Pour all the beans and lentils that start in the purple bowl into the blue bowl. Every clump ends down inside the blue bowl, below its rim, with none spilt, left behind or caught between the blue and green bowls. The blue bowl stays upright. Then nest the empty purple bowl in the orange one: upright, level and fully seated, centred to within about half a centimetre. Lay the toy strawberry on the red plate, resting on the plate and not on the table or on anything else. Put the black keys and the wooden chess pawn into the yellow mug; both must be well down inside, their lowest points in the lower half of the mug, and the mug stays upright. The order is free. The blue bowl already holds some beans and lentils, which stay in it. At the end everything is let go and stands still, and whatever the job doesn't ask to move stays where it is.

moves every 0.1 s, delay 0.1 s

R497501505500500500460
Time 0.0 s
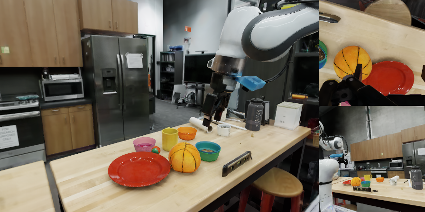C514 R544553396482598506440494420088e656468331

R494503511499500500460
R487507525498500500460
R480509538497500500460
R471514557496499499466
R464518570495498498476
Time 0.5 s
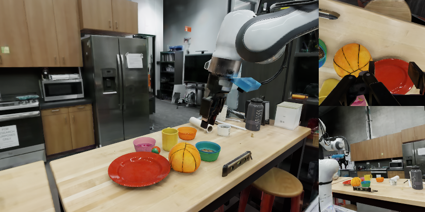C514 R541554400481598505439492421049e651466335

R459522580494498498486
R455524585494497498500
R454526587494497497500
R453526587494497497500
R452525587494497498500
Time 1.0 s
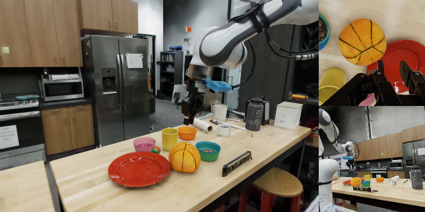C514 R528561425482598498440487421030e629460355

R453524586494497498500
R454524584493497498500
R455523581492497498500
R455522578491497498500
R455522576491497499500
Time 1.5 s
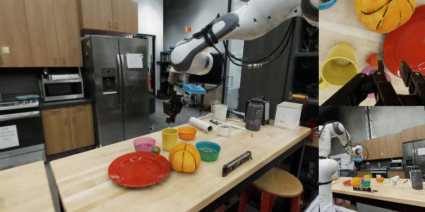C514 R512569454484598493440484421030e605467380

R457522572491498499500
R459522568492498500500
R463528560493498500500
R467534553493497501500
R473540542494497501500
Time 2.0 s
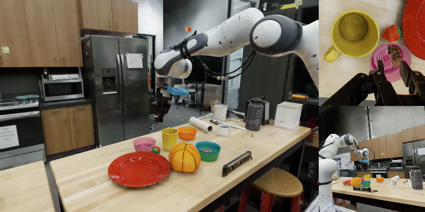C514 R499577477486598486440480422030e589485400

R478542534495498501500
R483536524496498501500
R487528516496498501500
R491515509497498501500
R495505505497498501500
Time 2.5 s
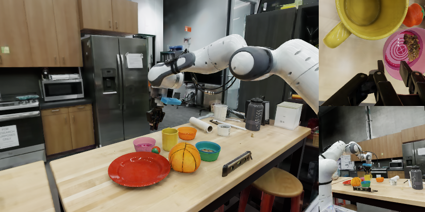C514 R493591487486598483441478423030e582503410

R498499502497498501500
R499497500497498501500
R500498499497498501500
R501500499498499501500
hold
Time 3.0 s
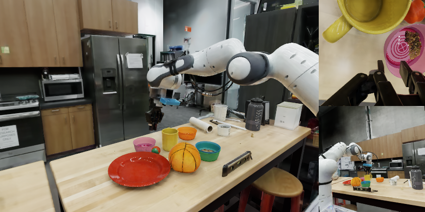C514 R492592488486597482441477422030e581506412

hold
hold
hold
hold
hold
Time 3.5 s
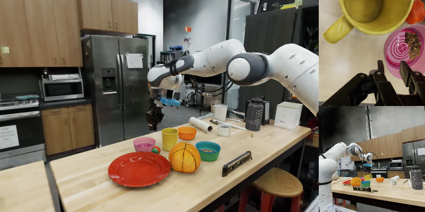C514 R492592488486597481442476422030e581507412

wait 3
R500502499
R499505499
R498512498
R497518497
R496524496
R495527496
R494526497
R494524498
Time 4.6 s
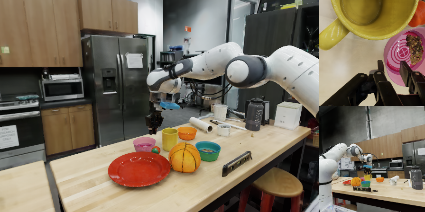C514 R491598486486597479442475423030e580509413

R495518498
R496513499
R497509500
R498506500
R498505500
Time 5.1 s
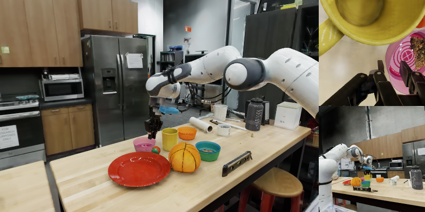C514 R491603486486597479442475423030e579511413

R498505500
R498504500
R498504500
R499503499
hold
R501499499500500500470
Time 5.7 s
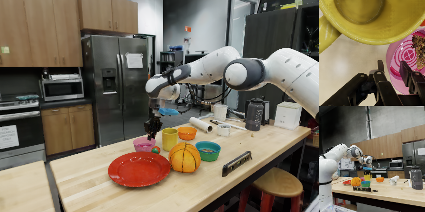C514 R490605486485597480442476422030e579511413

R502497500500500500470
R503497500500500500473
R503497500500500500483
R502498500500500500493
hold
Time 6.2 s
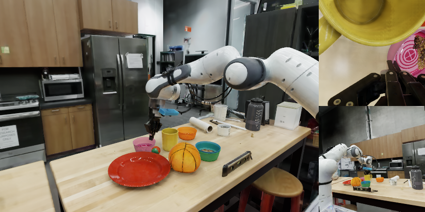C514 R490605486485597481442476422002e579511413

hold
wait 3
R500496500
R500492500
R500480500
R501469500500499499498
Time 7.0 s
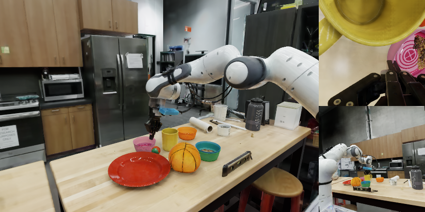C514 R490603486485597481442476422002e579509412

R504453499
R507441497500498498498
R511434497501497497498
R515432498502496496498
R525439498504494494498
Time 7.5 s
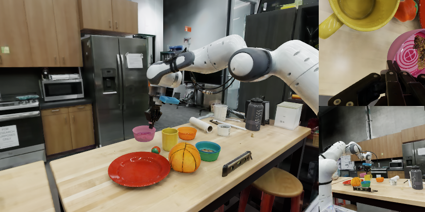C514 R490586486484597482444476421002e582502410

R534447499507491493498
R548460499511487491498
R559469496514484489498
R569477494516481488498
R574480493519479488498
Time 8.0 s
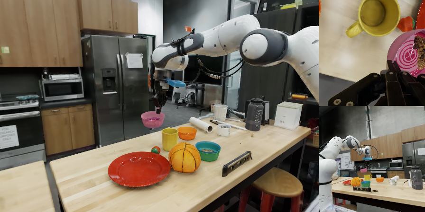C514 R502567487490599492454488412002e588489403

R578484491520477488498
R579485489521476488498
R579490488521476488498
R578494488521476488498
R574501489521476489498
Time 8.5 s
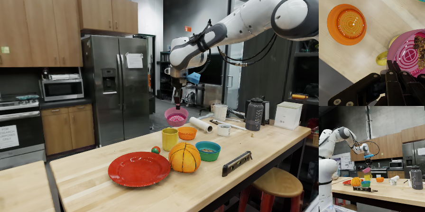C514 R528562488502599515479515403002e602472389

R571507489520476490498
R560510491518479492498
R552510492516481493498
R536506495513485494498
R524501498510488496498
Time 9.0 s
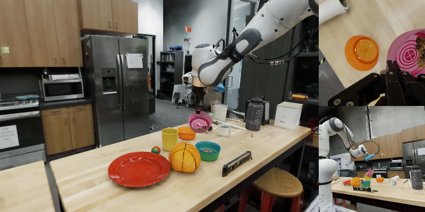C514 R553568486506593536505536407002e615463376

R511495502507492497498
R503491506505495498498
R499488509505497498498
R497488511504498498498
R497488512504498499498
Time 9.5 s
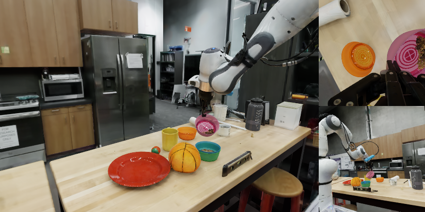C514 R558570483505591540512540409002e619461373

R497489512504498499498
R497490511504499499498
R497492509
R496495506
R497498503
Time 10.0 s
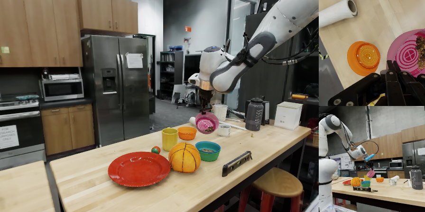C514 R558567486505590544515543411002e620461372

R498501501
R500503500
R500503500
R500503500
R500503500
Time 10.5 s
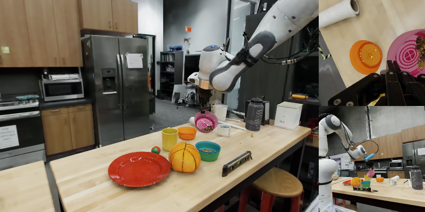C514 R557566486505589545514544411002e620461372

R500503500
hold
hold
hold
hold
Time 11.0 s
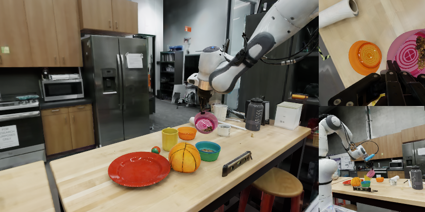C514 R557567486505590544514543411002e619461373

hold
hold
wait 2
R500500499501500500498
R500500498503500500498
R500501495507500500498
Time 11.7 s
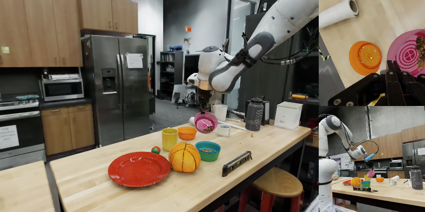C514 R557567486506589545514544411002e619462373

R499502492511499500498
R498504486515499501498
R498505481519499502498
R499504475521498502498
R500503471522498503498
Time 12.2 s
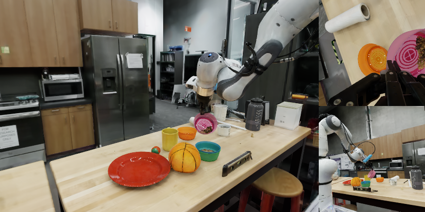C514 R557568486510579560516559420002e619461372

R500502467523498503498
R501501465525498503498
R503500463527499501498
R504499462528500501498
R504499462526500501498
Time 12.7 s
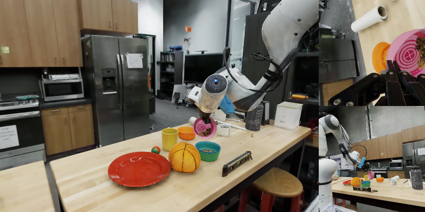C514 R556570479507555583516582445002e619461368

R504499462525499500498
R505500465523499500498
R506502467521499499498
R506506470520499499498
R506509472519499498498
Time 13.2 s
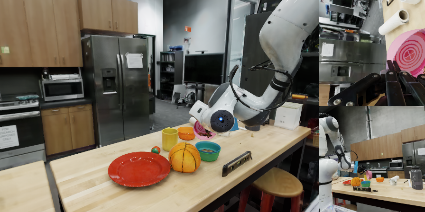C514 R555567468507523597515596476002e615461366

R505513474518500498498
R505515475517500497498
R505516478515500497498
R506516480513500497498
R507515485509501497498
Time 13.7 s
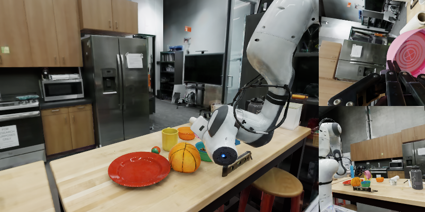C514 R554567460506498600514599502002e605464370

R508514489506501497498
R508511493502502497498
R508509496500502497498
R508508497499502497498
R508507497498502498498
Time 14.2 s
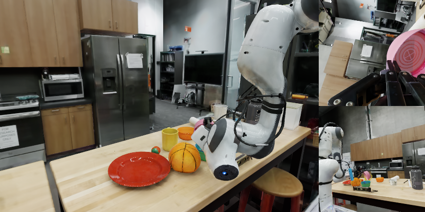C514 R554569457505489599515598510002e598468374

R508507497498502498498
R508507497498502498498
R508506497498502498498
R507504498498502498498
R505502499
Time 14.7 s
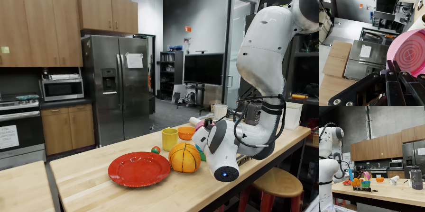C514 R555571457506490599516598509002e597468375

R503500500
hold
hold
hold
hold
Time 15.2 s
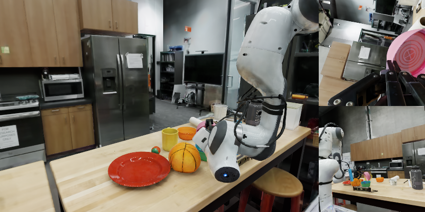C514 R557571456507490599517598509002e597468375

hold
R499498500
R499498500
R499497500
hold
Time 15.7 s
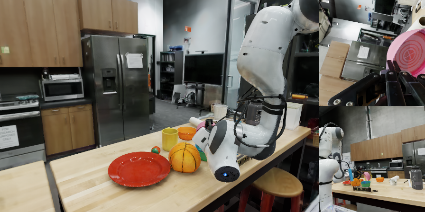C514 R556572456507491599517598508002e597468374

hold
hold
hold
R501497500
R501492500
R501484503499501502498
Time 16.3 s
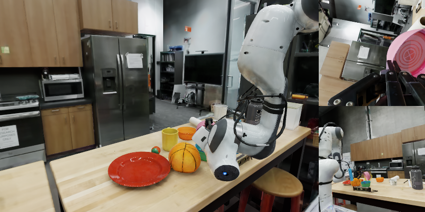C514 R556571456507491599517598508002e599467374

R501476505497502504498
R503472513492506509498
R504470519488509513498
R504475530483513520498
R504482538480516524498
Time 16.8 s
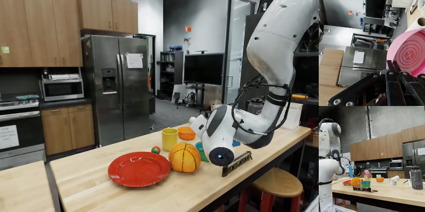C514 R556564459513501599508600498002e607463368

R503492543477518527498
R503500546476519528498
R503506548475520528498
R503509549475520528498
R503512550474520528498
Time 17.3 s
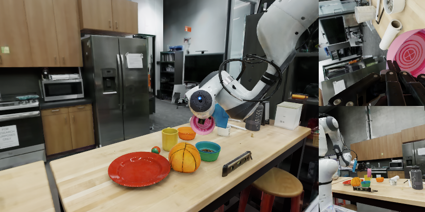C514 R557561472527539588470590469002e617461366

R503514550474520527498
R502519550474520526498
R502523550474520525498
R501528550475519524498
R502531549475519523498
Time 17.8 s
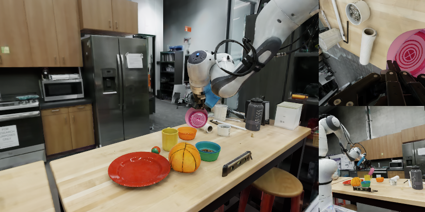C514 R557561487522576561432557455002e617462372

R502535548474518522498
R502539547474518522498
R501543548473518522498
R501547548472518523498
R501551545470518523498
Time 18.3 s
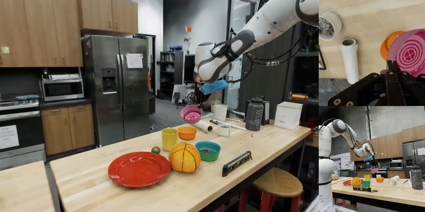C514 R557565502502594533409516461002e614466385

R500554542469517523498
R498553535471515520498
R496551529474512518498
R495546519479508512498
R494541511483505508498
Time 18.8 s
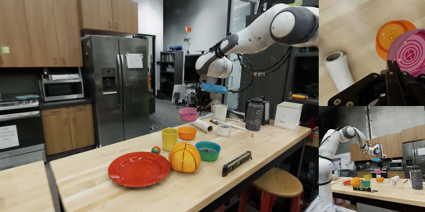C514 R557574517478597509404480480002e612476403

R495534502486503504498
R496528496488501502498
R499525493490500501498
R501524491490500500498
R503525490490500500498
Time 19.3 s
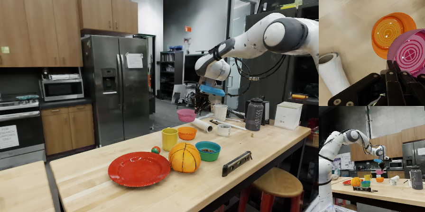C514 R555577521473596504405474484002e612482410

R504525490490500500498
R503524492492501500498
R502518495494501500498
R500509497497501500498
R499501498
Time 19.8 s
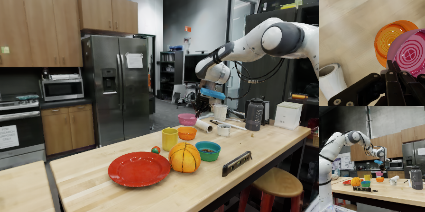C514 R556584519473596496405473486002e612484413

R499496499
R500495498
R501497498
R501498497
R501499497
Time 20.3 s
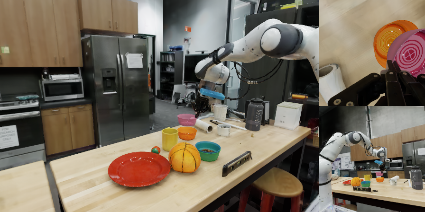C514 R556584519473596496405472486002e612485414

R501499497
R501499497
R501499497
R501499497
R501500497
